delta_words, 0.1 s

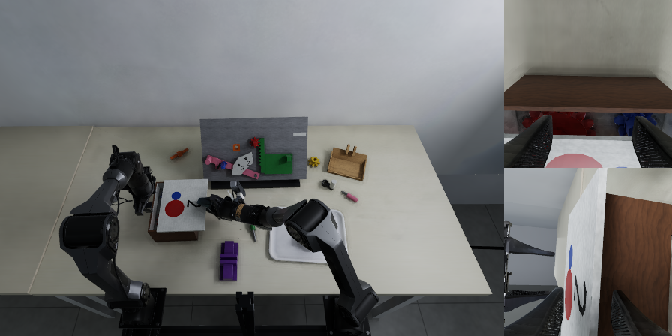R -172 934 485, -91 24 34, 26 97 2, 39. L -347 903 484, 0 100 0, -4 0 100, 64. Camera 1030, -1 83 56, 100 1 0

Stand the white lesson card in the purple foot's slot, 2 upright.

R left 3 down 3 away 4 cw 1 tipright 1 close 1 L left 3 up 6 near 1 tipaway 0 open 1
